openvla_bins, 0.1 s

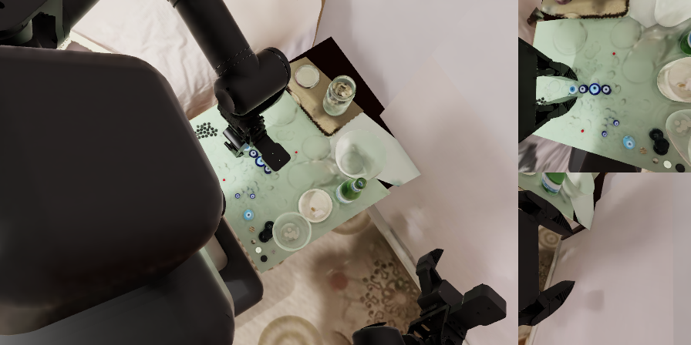R 407 188 805, 55 -47 69, 73 67 -13, 94. L -33 -69 1004, 0 19 98, -74 66 -13, 36. Camera 986, 0 -19 -98

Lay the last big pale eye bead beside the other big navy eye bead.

128 128 128 128 128 128 255 128 129 122 128 128 128 101
